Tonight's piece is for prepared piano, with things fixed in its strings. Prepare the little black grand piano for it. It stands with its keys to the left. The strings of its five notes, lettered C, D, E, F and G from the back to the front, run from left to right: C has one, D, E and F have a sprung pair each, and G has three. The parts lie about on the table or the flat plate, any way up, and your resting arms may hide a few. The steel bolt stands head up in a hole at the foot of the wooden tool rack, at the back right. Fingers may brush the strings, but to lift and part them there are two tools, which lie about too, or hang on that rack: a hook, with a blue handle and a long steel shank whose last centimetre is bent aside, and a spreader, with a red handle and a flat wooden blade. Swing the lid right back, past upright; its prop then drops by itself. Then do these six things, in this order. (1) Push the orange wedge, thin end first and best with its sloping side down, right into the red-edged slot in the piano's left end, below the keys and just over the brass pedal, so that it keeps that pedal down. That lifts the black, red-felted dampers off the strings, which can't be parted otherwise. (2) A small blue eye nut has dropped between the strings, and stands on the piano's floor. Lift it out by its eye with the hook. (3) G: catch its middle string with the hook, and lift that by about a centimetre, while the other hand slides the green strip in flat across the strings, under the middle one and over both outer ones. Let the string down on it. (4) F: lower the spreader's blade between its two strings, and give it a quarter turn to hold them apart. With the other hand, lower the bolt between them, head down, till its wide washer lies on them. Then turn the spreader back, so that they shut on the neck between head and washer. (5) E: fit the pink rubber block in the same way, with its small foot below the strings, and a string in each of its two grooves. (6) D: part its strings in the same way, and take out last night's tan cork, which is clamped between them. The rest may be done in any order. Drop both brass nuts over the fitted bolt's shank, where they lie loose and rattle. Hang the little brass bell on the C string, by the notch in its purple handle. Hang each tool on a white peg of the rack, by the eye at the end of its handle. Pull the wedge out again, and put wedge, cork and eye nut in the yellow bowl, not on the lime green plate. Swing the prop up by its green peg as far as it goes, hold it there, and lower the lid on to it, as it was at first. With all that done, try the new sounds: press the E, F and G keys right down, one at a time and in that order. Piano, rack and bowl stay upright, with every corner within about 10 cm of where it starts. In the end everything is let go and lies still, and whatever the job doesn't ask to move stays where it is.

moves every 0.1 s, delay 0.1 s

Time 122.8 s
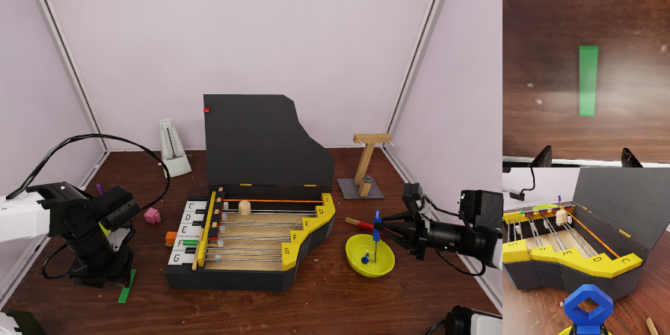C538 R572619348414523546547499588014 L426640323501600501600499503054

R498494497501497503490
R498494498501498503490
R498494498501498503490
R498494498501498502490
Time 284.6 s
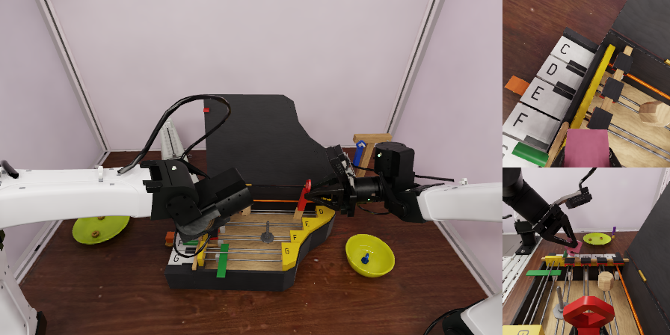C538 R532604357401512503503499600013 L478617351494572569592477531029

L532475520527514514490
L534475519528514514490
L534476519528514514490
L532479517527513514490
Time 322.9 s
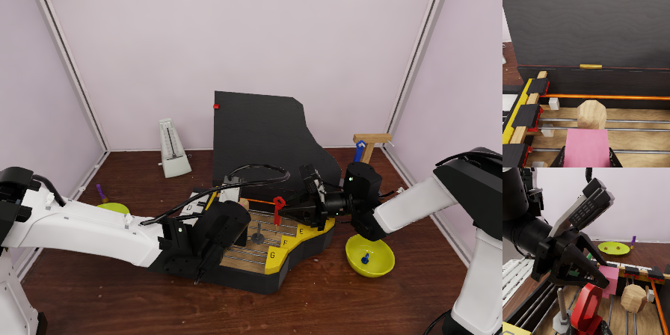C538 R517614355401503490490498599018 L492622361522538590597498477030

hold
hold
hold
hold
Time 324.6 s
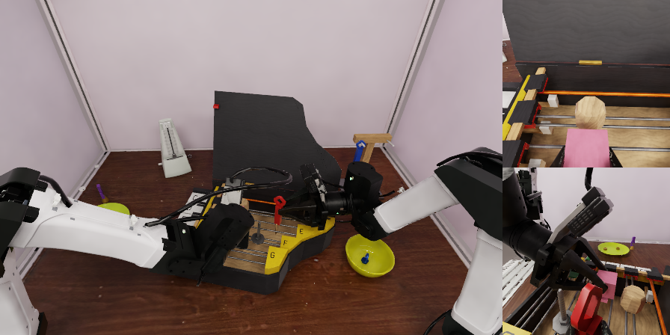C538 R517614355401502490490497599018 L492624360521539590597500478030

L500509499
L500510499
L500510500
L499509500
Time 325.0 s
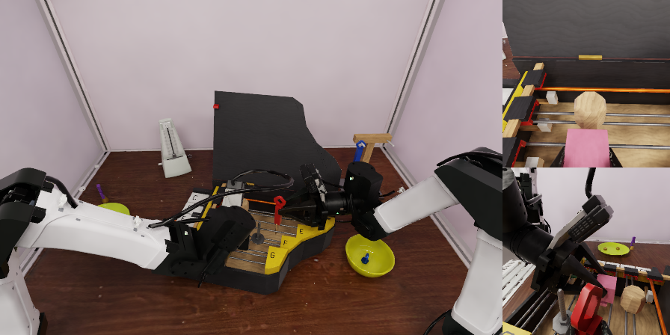C538 R517614355401502490490497599018 L493626360520540589597500478030

L499508499
L498507499
L497507499
L497507499
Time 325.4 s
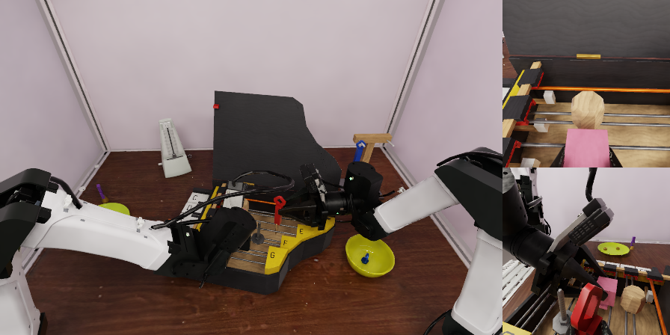C538 R517614355401502490490497599018 L493626361521540590597499478030

L496507499
L496507499
L496507498
L496507498
L496508498
L496507498
L496508498
L496507498
L496507498
L496507498
L496507498
L496507498
L496506499
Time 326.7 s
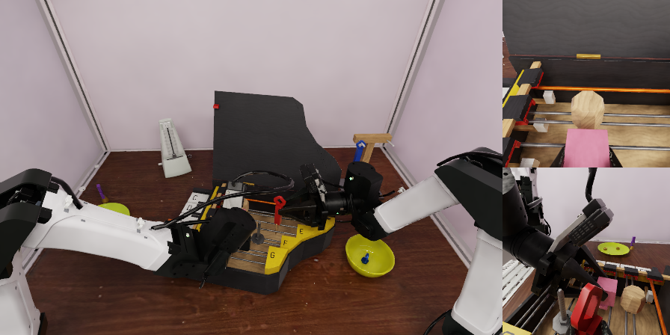C538 R517614355401502490490497599018 L493627360521540590597499478030

L498503499
L499503499
L499504499
L499504499
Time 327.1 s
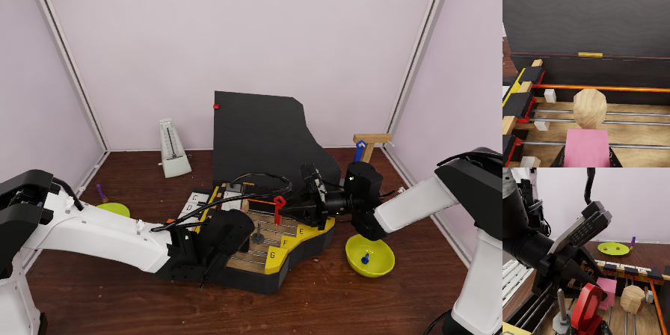C538 R517614355401502490490497599018 L493627361521538590598498478030

L499504499
L499504499
L499504499
L499504499
L499503499
L499503499
R498496497501502501490 L499503499
R496492495502504502490 L499503499
R497491496502508502490 L499503499
R498492498502512502490 L499503499
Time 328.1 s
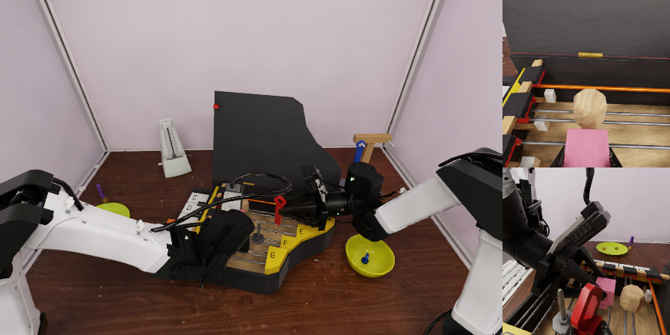C538 R518614355400503495495497600018 L493627361521538590598498478030

R498492499502513502490 L499503499
R498492499502514503490 L499503499
R498492500502514503490 L499503499
R498492500502515503490 L499503499
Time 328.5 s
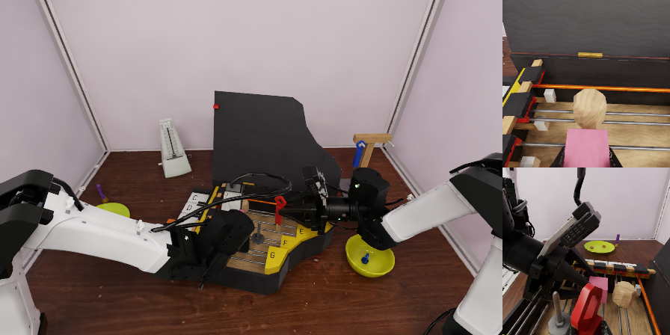C538 R518613354400503509509496600018 L493627360521538590598498478030

R498492501501515503490 L499503500
R498492501501515503490 L499503499
R499492501501515504490 L499503499
R499491501501516504490 L499503499
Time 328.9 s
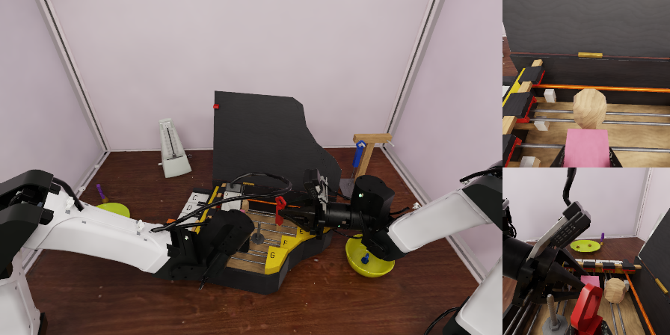C538 R518613354402503521521496598018 L493627360521538590598498478030

R499491501500516504490 L499503500
R499491502500516504490 L499503499
R499492502500515504490 L499503499
R499493502500515504490 L499503499
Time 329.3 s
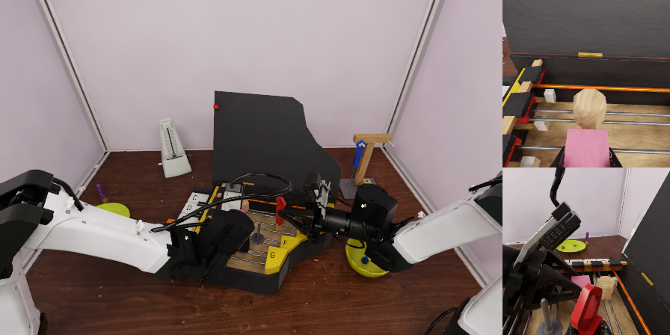C538 R518613354407503536536495593018 L493627360521538590598498478030

R500493502500516504490 L499503499
R500494502499516504490 L499503499
R501494502499516504490 L499503499
R501495502499516504490 L499503500
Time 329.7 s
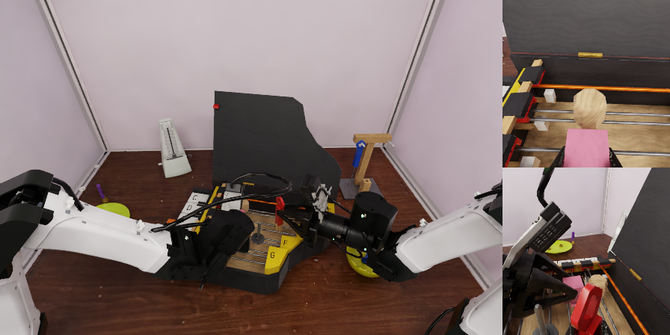C538 R517613354413503549549495587018 L493627360521538590598498478030

R500498503499516503490 L499503500
R499501505498517503490 L499503500
R497499506498517503490 L499503500
R496497507499517504490 L499503500
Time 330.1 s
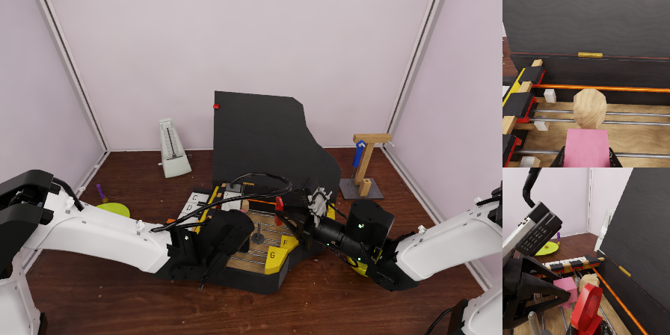C538 R517613354419503559559495581018 L493627360521538590598498478030

R497497507499517504490 L498503500
R497498507499517503490 L498502500
R498497506499517503490 L498502500
R498497506499518503490 L498502500
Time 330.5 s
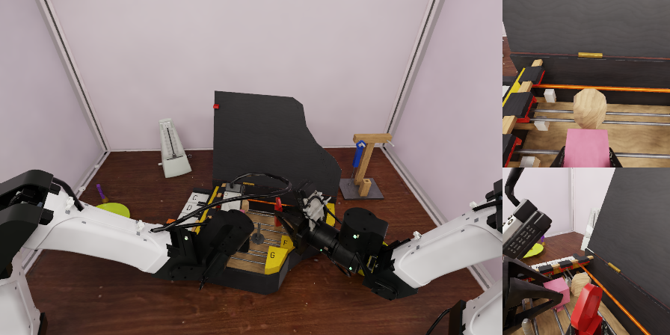C538 R517613354430503571571495570018 L493627360521538590598498478030

R498498506499518503490 L498502500
R499500506498518503490 L498502500
R499500506498518503490 L498502500
R500500505498518503490 L499502500
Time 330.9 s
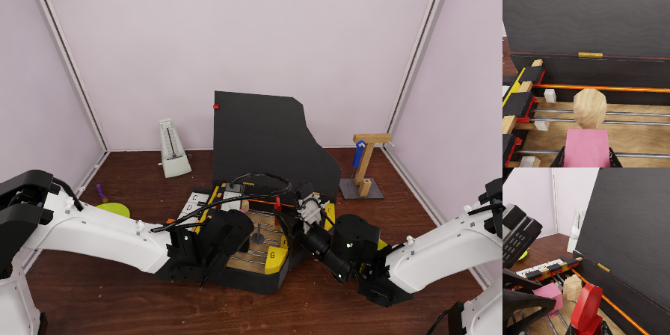C538 R516613354439503579579495561018 L493627360521538590598498478030

R500500505499518503490 L499502500
R500502504499518503490 L499502500
R500502504499519502490 L499502500
R501501503499519503490 L499502500
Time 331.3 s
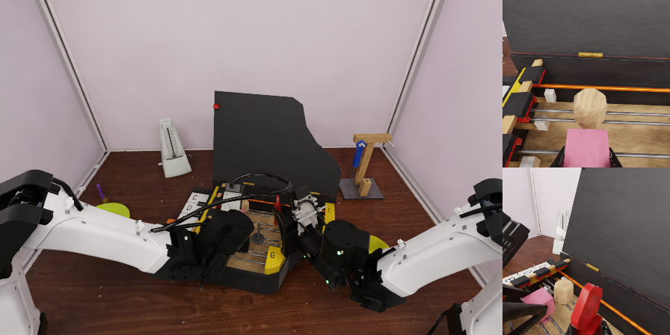C538 R516612354453503588588495547018 L493627360521538590598498478030

R501500503499516503490 L499502500
R502502503499514502490
R503505503499509501490
R504507502499506500490
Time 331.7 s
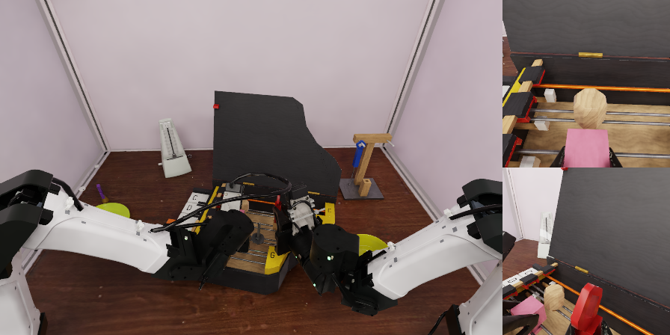C538 R517611355462502593593496538018 L493627360521538590598498478030

R501507501
R500507500
R499507500
R499507500
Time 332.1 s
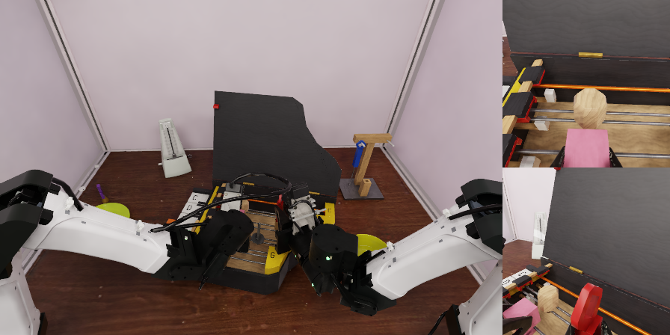C538 R518611355464502593593496536018 L493627360521538590598498478030

R498507499
R498507499
R498507499
R498507499
R498507499
R498506499
R498504499
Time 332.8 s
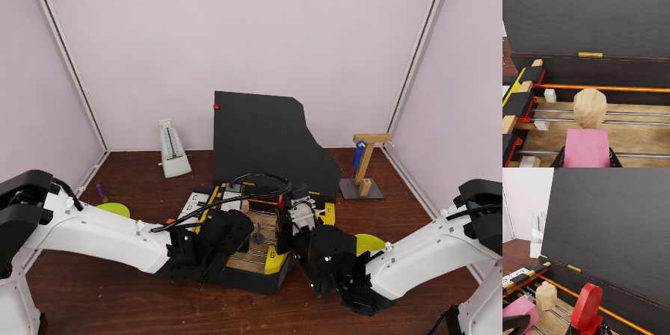C538 R518613355465503594593495535018 L493627360521538590598498478030

hold
R499498500
R498498500
R498498500
R498498500
R498498500
R498498500
R498498500
R498497500
R499497500
R499497500
R499497500
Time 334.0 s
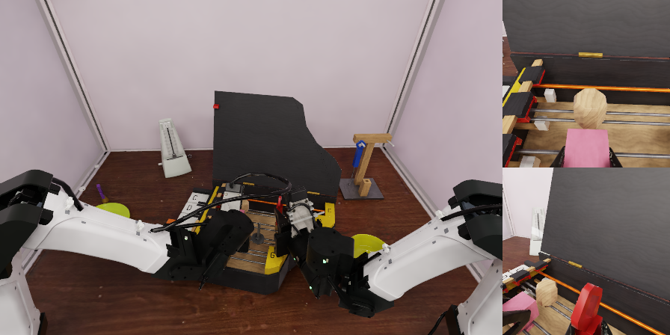C538 R517614355465503594594496535018 L493627360521538590598498478030

R499493500 L500501499500499500522
R499489500 L500501500500499500522
R499480500 L500501500500499501521
R500472500 L503494502502499497500
R502466503 L503489498502499497500
